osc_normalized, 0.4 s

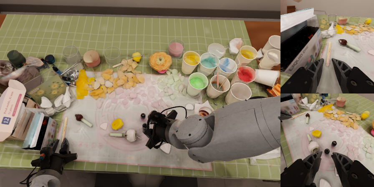R 309 -13 83, 36 46 -81, 79 -61 0, 32. L 257 324 17, 80 15 -58, 19 -98 0, 22. Camera 119 14 748, 44 1 -90, 3 -100 0

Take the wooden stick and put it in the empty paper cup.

[0.000, 0.000, 0.000, 0.000, 0.000, 0.000, 0.17, 0.021, 0.003, -0.042, 0.000, 0.000, 0.000, 0.46]
